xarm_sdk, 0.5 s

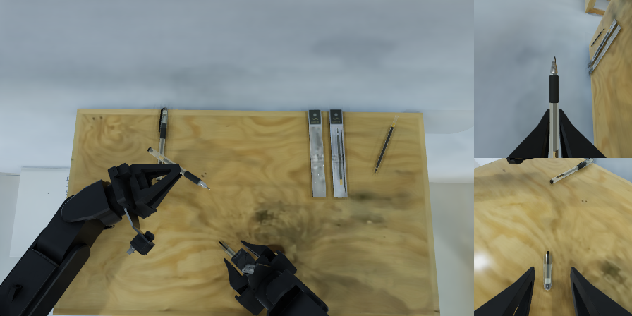R 324 -66 39, 53 58 -61, 74 -67 1, 39. L 454 41 115, 44 -89 13, -15 -21 -97, 10. Camera 312 -73 826, 23 2 -97, 3 -100 -1
right.set_servo_cartesian([323.8, -66.5, 39.1, 179.0, -52.2, 48.7])
right.set_gripper_position(333)
left.set_servo_cartesian([454.4, 41.0, 115.2, -82.4, -13.1, -155.4])
left.set_gripper_position(83)

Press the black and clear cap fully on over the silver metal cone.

right.set_servo_cartesian([320.2, -64.1, 35.3, 180.3, -51.9, 48.0])
right.set_gripper_position(344)
left.set_servo_cartesian([454.3, 40.9, 115.3, -82.4, -13.1, -155.4])
left.set_gripper_position(0)
